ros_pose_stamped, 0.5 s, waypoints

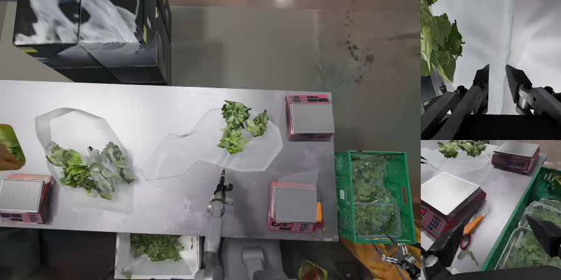R 300 -575 306, 73 39 -56, 48 -88 3, 88. L 734 233 60, 72 -25 -65, -62 21 -76, 23. Camera 780 316 1458, 13 -1 -99, -9 -100 0
right_pose: {position: {x: 0.2996, y: -0.5748, z: 0.3058}, orientation: {x: -0.854, y: -0.226, z: -0.456, w: 0.105}}
right_gripper: {position: 0.0882}
left_pose: {position: {x: 0.7335, y: 0.2326, z: 0.0601}, orientation: {x: -0.528, y: 0.739, z: -0.341, w: 0.242}}
left_gripper: {position: 0.0234}

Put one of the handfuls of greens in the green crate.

left_pose: {position: {x: 0.7663, y: 0.3249, z: 0.0383}, orientation: {x: -0.489, y: 0.763, z: -0.357, w: 0.228}}
left_gripper: {position: 0.0237}
